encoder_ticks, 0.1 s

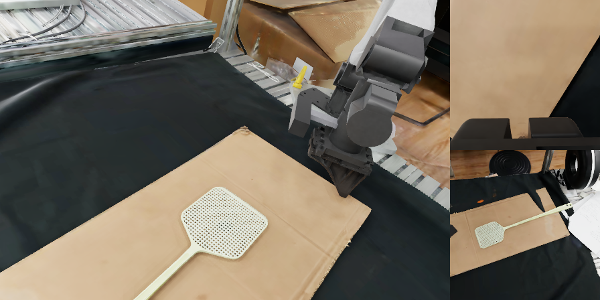R joints 26 98 57 -46 2 84, 242 164 27, 7 0 -100, -85 -53 -6, 0. Camera 797 283 445, -64 -46 -62, -70 67 23
2348,3159,2694,1529,2065,3007,0

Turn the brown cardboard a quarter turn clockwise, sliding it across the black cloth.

2381,3126,2642,1512,2050,3041,0
